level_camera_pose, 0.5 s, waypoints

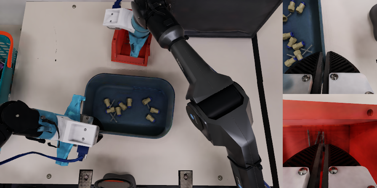R -20 665 385, -15 95 27, 19 -24 95, 3. L -118 625 74, 53 85 -1, -23 13 -96, 4. Camera 691, 0 96 28, 100 0 0
R495666346485595527519476595003 L471656269553585499477513404004

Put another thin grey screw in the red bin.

R495665347485595529520475595000 L471656269553585499477513404000
